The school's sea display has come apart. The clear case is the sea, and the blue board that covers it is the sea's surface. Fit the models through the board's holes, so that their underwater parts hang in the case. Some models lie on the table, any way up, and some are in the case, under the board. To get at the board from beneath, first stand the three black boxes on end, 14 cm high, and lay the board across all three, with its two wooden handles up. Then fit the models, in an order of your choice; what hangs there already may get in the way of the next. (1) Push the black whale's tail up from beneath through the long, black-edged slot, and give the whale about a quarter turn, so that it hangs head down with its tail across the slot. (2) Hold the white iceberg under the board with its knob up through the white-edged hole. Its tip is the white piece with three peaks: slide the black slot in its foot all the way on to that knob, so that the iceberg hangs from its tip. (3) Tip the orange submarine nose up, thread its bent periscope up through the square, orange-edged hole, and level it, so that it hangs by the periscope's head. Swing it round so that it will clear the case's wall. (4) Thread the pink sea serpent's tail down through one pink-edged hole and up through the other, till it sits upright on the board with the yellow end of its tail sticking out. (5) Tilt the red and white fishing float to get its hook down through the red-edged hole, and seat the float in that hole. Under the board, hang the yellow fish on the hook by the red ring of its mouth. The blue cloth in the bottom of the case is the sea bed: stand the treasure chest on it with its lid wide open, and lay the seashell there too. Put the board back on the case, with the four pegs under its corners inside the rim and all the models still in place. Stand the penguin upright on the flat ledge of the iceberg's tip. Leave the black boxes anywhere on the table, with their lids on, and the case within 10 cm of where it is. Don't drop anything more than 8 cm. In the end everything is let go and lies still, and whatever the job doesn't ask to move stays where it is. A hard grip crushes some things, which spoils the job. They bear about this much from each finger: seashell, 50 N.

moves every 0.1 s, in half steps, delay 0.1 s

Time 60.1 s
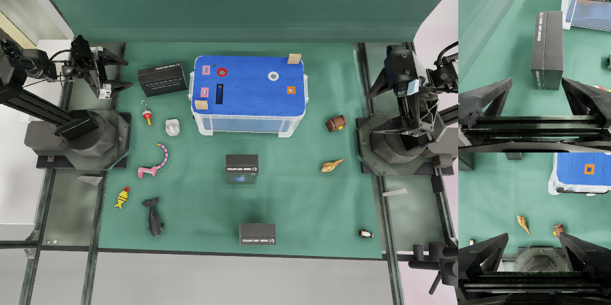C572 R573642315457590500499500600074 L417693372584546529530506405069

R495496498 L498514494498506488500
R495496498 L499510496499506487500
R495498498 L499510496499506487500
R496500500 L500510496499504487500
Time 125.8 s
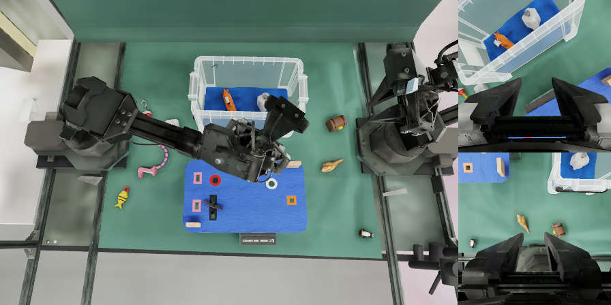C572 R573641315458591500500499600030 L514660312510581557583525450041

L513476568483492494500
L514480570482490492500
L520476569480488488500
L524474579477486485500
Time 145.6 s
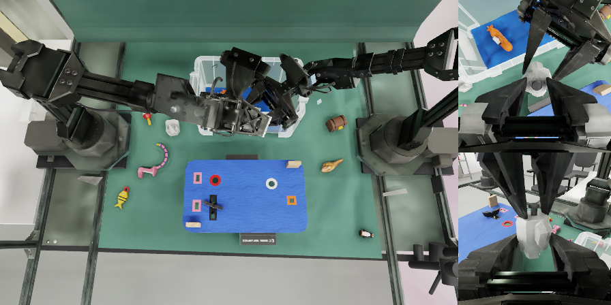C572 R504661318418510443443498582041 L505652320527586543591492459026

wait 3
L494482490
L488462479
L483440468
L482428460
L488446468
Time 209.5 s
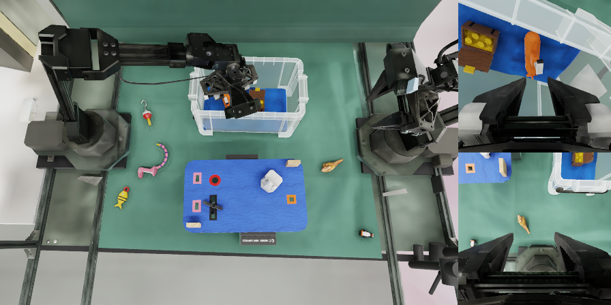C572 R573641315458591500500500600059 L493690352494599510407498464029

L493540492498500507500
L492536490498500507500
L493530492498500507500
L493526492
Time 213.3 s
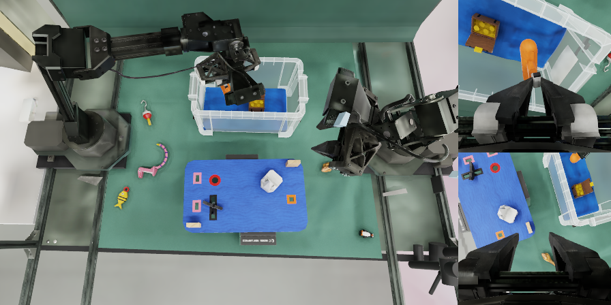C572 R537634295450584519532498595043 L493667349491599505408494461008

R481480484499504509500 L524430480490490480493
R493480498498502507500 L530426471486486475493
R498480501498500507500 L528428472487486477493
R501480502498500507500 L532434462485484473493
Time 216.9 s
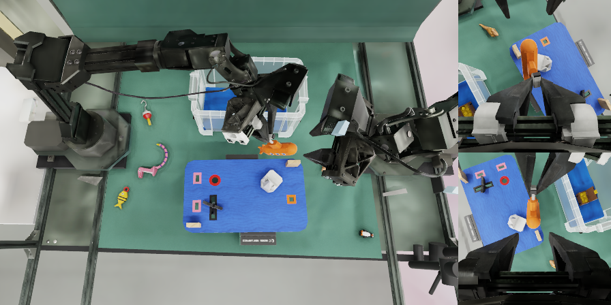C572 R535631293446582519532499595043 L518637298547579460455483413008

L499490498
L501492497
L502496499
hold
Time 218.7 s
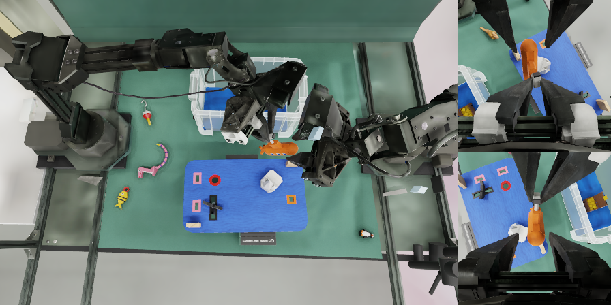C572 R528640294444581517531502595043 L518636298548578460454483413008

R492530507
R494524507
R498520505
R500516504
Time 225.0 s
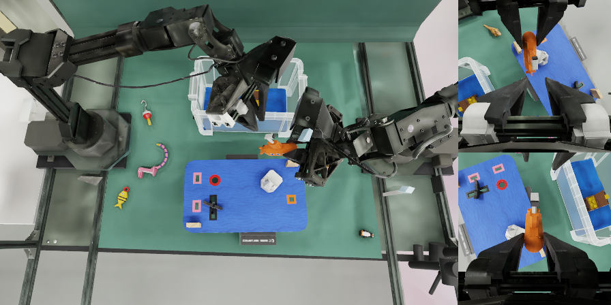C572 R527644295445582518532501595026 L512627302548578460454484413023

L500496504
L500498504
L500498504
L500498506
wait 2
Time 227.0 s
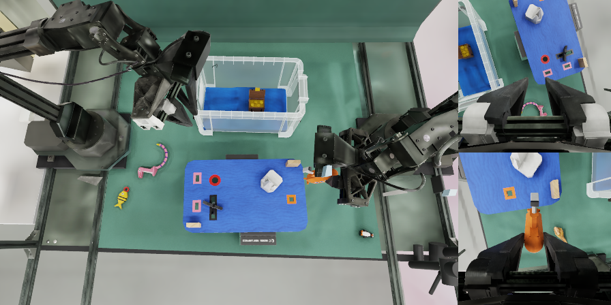C572 R554659282476597503510500599026 L476623303546586476475487404023

R546560469496484474490 L424544508509490512500
R542566469498486473490 L426546509509488512500
R536574471501488474490 L428550513511488513500
R532576473501488474490 L431554516511488513500
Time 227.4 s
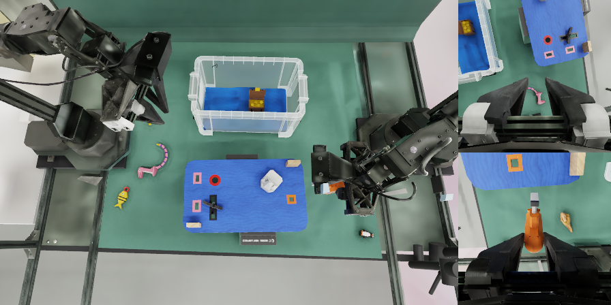C572 R562671278493600501502499600026 L460627306546587484485490402023

R530578473501490474490 L432556518511490513500
R524566480500494478490 L435558521511490511500
R519552484500494483490 L441560521511490511500
R515538488499496487490 L452556519511490511500
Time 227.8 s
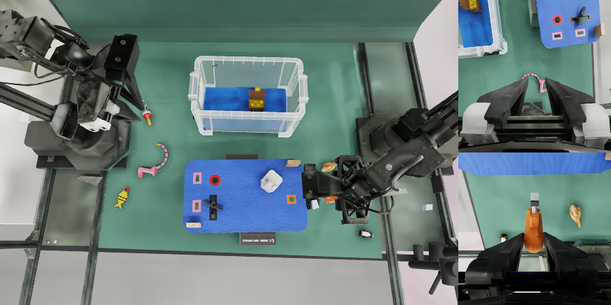C572 R565681275503600501498499600026 L449631310546588490492493401023

R512532491498496490490 L463552514509492512500
R508520493500498494490 L481542507509496512500
R500514494 L488540507508498510500
R494512496500498496490 L488542507508498510500
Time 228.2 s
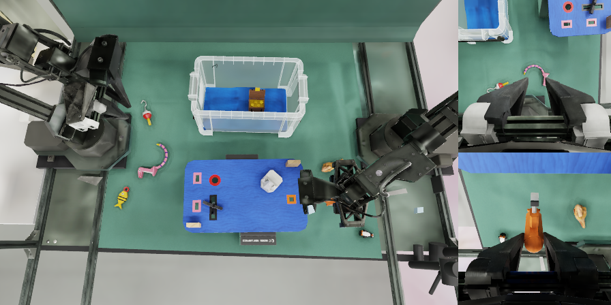C572 R566685275507600502497499600026 L443634312546589495497496400023

R492508495 L488540507506498510500
R489504494 L491538505506498510500
R486500492 L493538505506498510500
R486500492 L496536506506500510500
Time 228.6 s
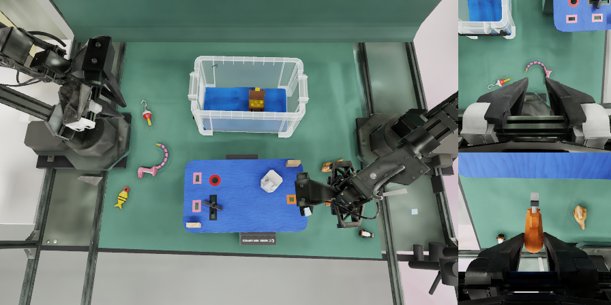C572 R566686275509600503495498600026 L440636314547588496500496400023

R485500495 L495536504506500510500
R484500493497500499490 L496536506506498510500
R489498494 L499534503507500512500
R493496494 L504530500507500512500
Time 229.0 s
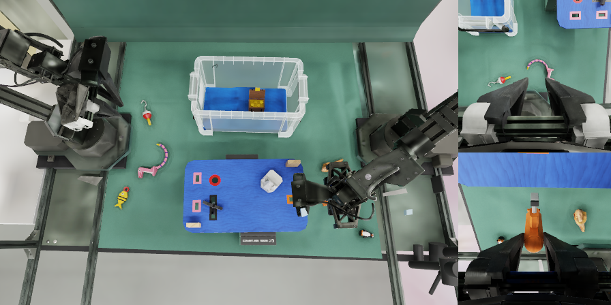C572 R564687274509600503495498600026 L438638315547588498501497400023

R496494495 L506526500506502510500
R496494495 L506528500506502510500
R496494495 L508528499506502510500
R497496497 L508528499506502510500
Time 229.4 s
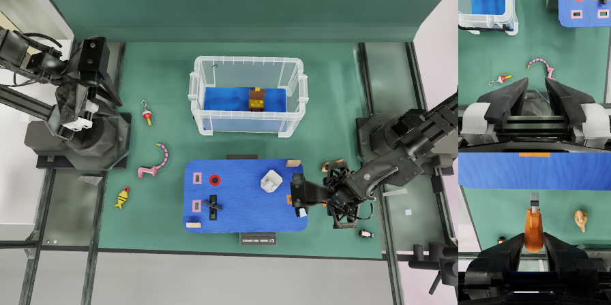C572 R564687274509600502495498600026 L438638315546589499501498400023

R497498497 L508520499504502509500
L504512499
L502506499
hold
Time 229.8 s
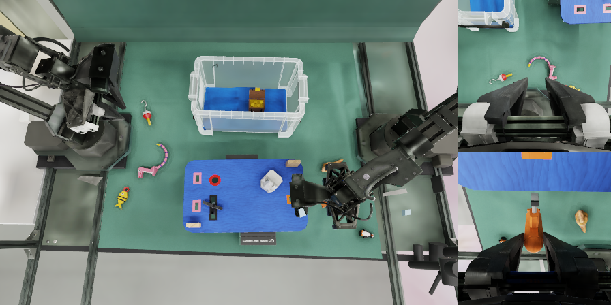C572 R563687274509600502496499600026 L438641315543590499501499400023

hold
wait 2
R483502500
R467504502
R470504501
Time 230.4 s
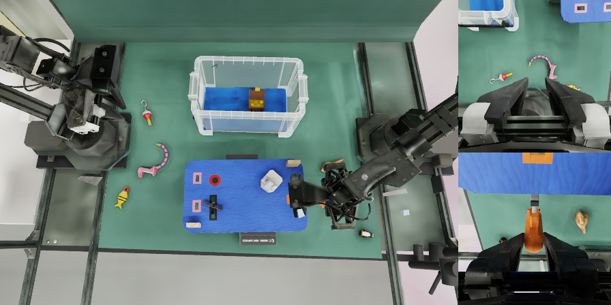C572 R561687274509600502495499600026 L438641315542591500500499400023

R472502500
R474500499
R472498500
R478498500
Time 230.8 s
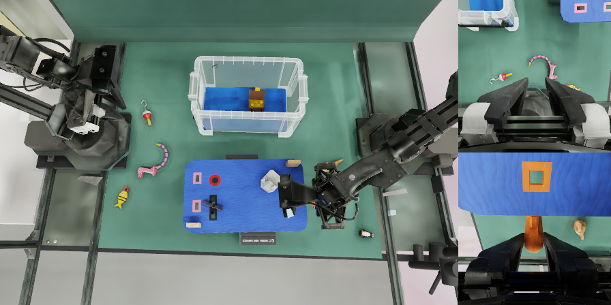C572 R556687274510600501496499600026 L438641315542591499500499400023

R482498498
R485498499
R485498499
R487498501
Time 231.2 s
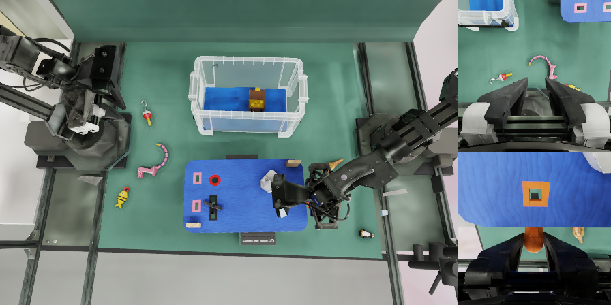C572 R553687273510600501496499600026 L438641315542591499500499400023

R487498499499498503490
R491500499500498504490
R493500498498500507490
R496500500499500509490
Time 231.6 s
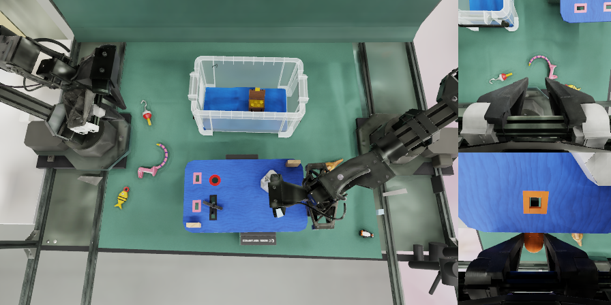C572 R551687273508600501495500600026 L438641315542591499500499400023

R500502500499500509490
R504500500500500506490
R505496502
R507496502
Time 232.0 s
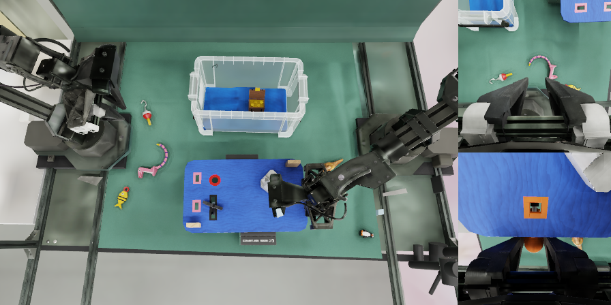C572 R550688273505600501495499600026 L438641315542591499500499400023

R507496502
R504496500
R506496500
R506498498
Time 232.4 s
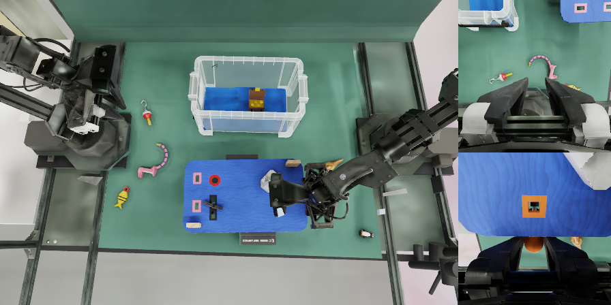C572 R551688274504600501495499600026 L438641315542591499500499400023

R504498499
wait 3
R498500501
R496496500
R494494502
R492494501
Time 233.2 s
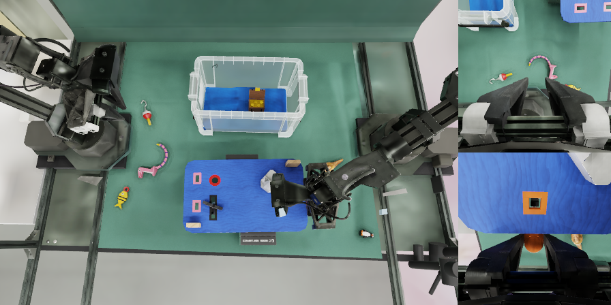C572 R551688274505600501495499600026 L438641315542591499500499400023

R489492500
R489490500500500504490
R489488500
R491488499
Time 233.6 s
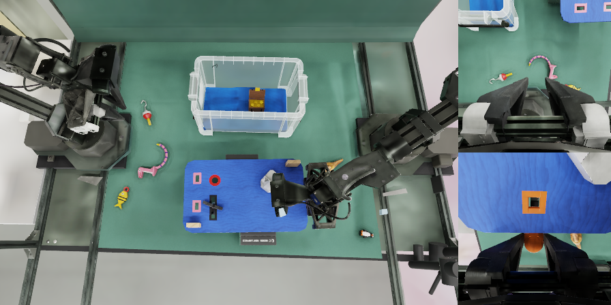C572 R551687274504600502495498600026 L438641315542591499500499400023

R491486499
R490484497498500505490
R490486497
R490490497
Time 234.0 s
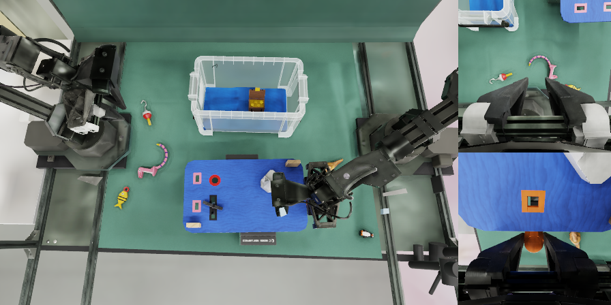C572 R551686274503600502495499600026 L438641315542591499500499400023

R492492497
R490492497
R492492497
R496494500
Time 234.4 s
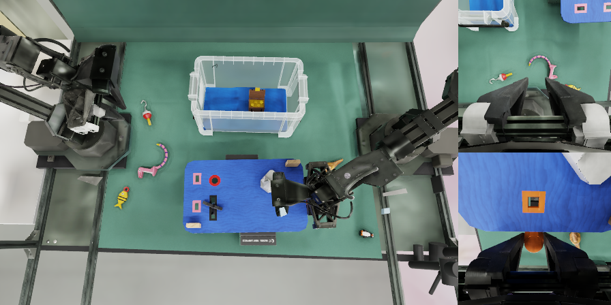C572 R550685274502600501495499600026 L438641315542591499500499400023

hold
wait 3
R498498501501500502490
R498496501501500504490
R498496501
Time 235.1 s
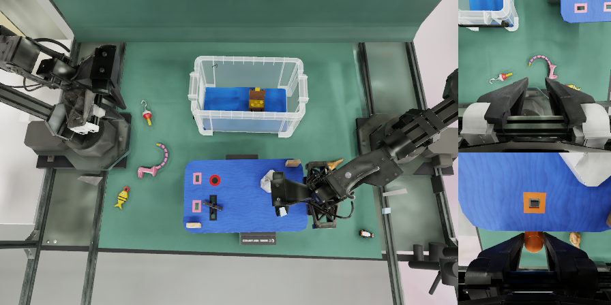C572 R549685274501600501495499600026 L438641315542591499500499400023

hold
hold
hold
R502500499499500509490
R502500499498500518490
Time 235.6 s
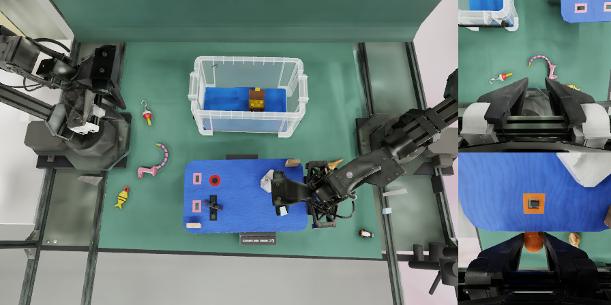C572 R549684274498600501495499600026 L438641315542591499500499400023

R504504499499500524490
R503508501501500525490
R503512503501500525490
R501514504501498525490
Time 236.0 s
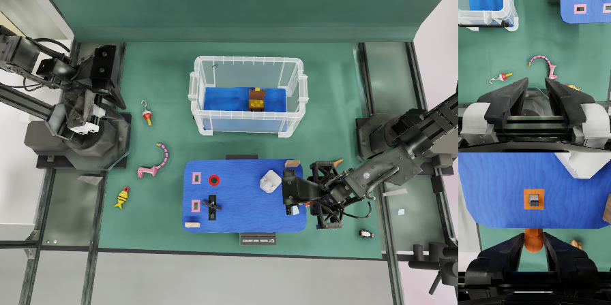C572 R549684273482598500496499600026 L438641315542591499500499400023

R501514504501498525490
R501516504501498525490
R500514504501498525490
R500516506503498525490
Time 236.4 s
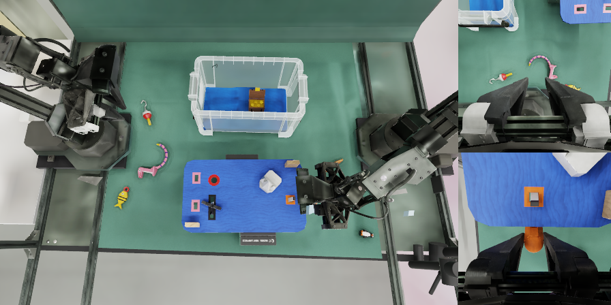C572 R548685273466594499497500600026 L438641315542591499500499400023

R500518504503498525490
R500520504503498525490
R497518503503498525490
R498518505503496525490
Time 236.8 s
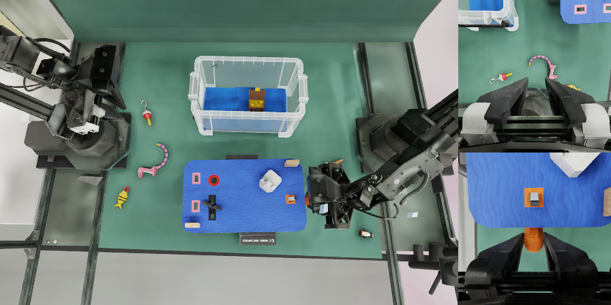C572 R547687273451587499498500600026 L438641315542591499500499400023

R498518505503496525490
R496520506506496526490
R496520506506496526490
R495518504506496526490
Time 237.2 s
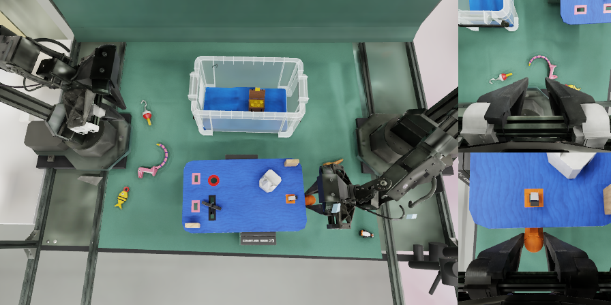C572 R546688273437578499499501600026 L438641315542591499500499400023

R498516505506496515490
R502516506508494505490
R504518505508496499490
R506518504507498497490
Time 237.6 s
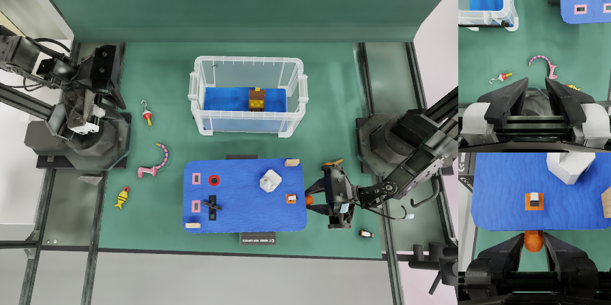C572 R545687273431572498497500600026 L438641315542591499500499400023

R506518504506498498490
R507518506506498498490
R506516504
R503512503
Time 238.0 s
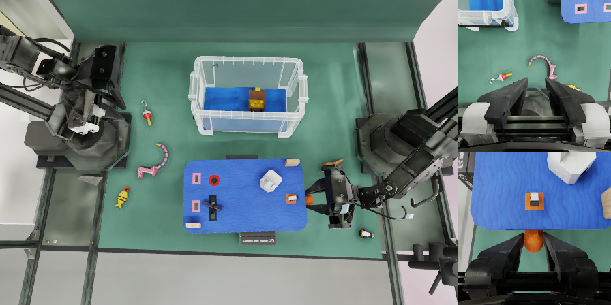C572 R545689274431573498496499600026 L438641315542591499500499400023

R500508504
R501506504
R501506504
hold
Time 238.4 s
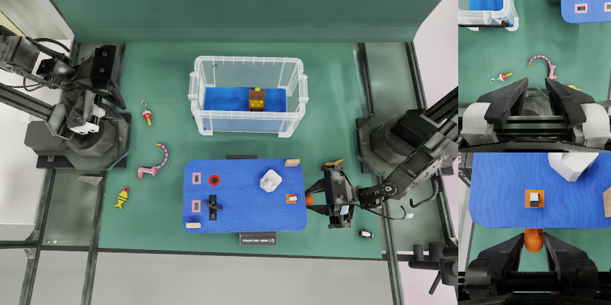C572 R546690274432573499496498600026 L438641315542591499500499400023

hold
hold
hold
R496500500499502509490
R493502498500502517490
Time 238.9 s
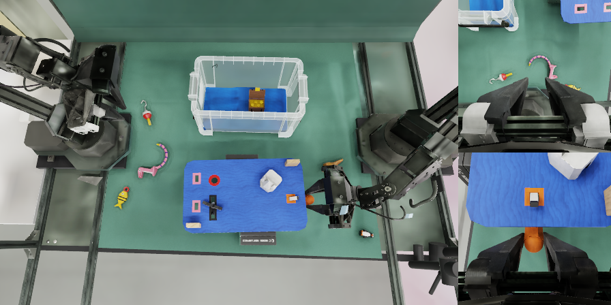C572 R545690274431572499498499600026 L438641315542591499500499400023

R493506498502498523490
R493506498504496526490
R491504499505496528490
R489502500505496528490
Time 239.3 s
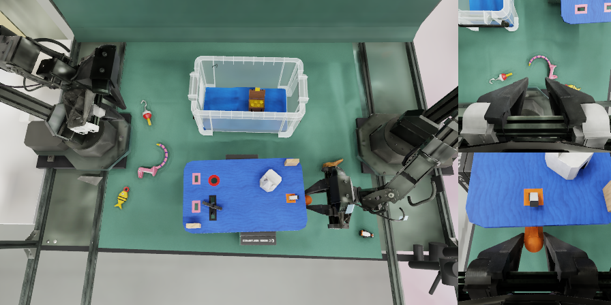C572 R544691274420560499498500600026 L438641315542591499500499400023

R489502500505496528490
R489500498503498529490
R491500499505498528490
R489500500505498528490
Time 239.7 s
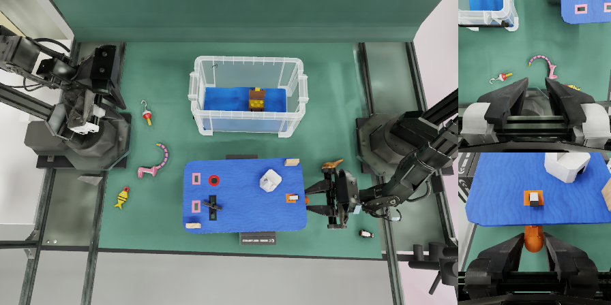C572 R542692274412548499498500600026 L438641315542591499500499400023

R491500499503498529490
R491500499503498531490
R490498497503498531490
R490498497503498529490
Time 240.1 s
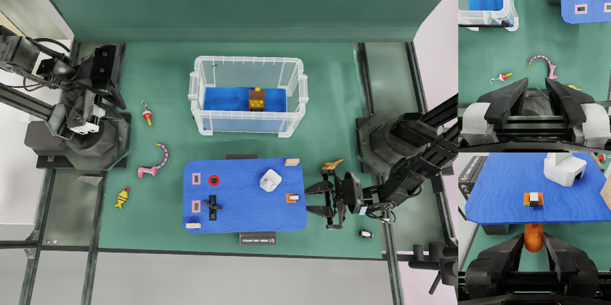C572 R540693274405532499498499600026 L438641315542591499500499400023

R491500499503498529490
R491502499503498529490
R496498500503498520490
R501496502504500509490
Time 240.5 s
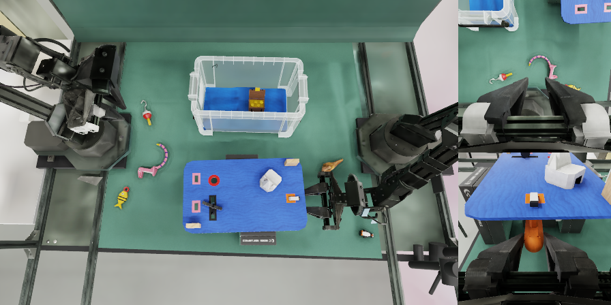C572 R538693273402518498498498600026 L438641315542591499500499400023

R503496501
R503496501
R503494501
R503494501
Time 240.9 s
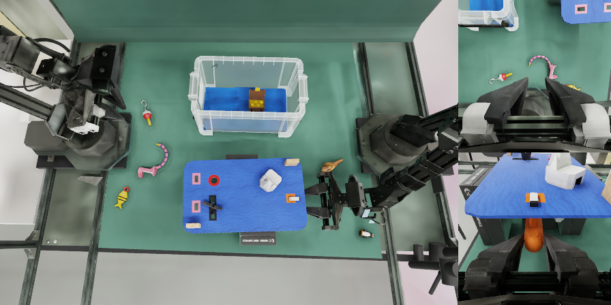C572 R538693273402517498498498600026 L438641315542591499500499400023

R503496501
R501496502
hold
hold
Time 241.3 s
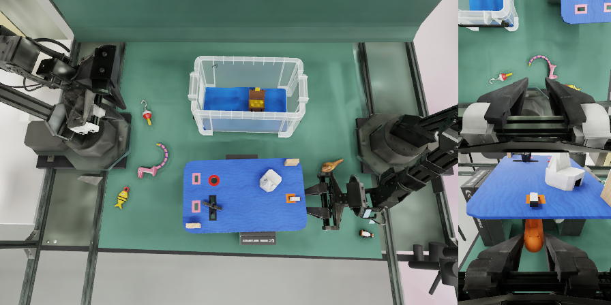C572 R539693274401517498498498600026 L438641315542591499500499400023

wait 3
R499498498499500503514
R499498498498500501510
R499500498500498500508
hold
hold
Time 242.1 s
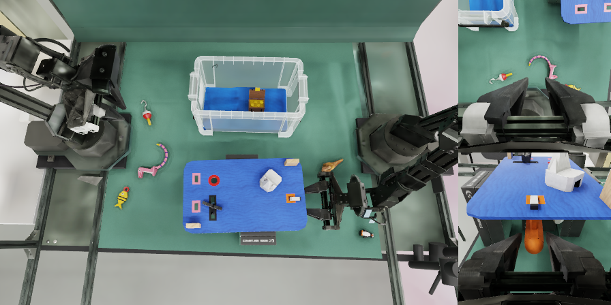C572 R539693273401516498497498600035 L438641315542591499500499400023

hold
R513500501500504500500
R528496500498508501500
R526496490500520504500
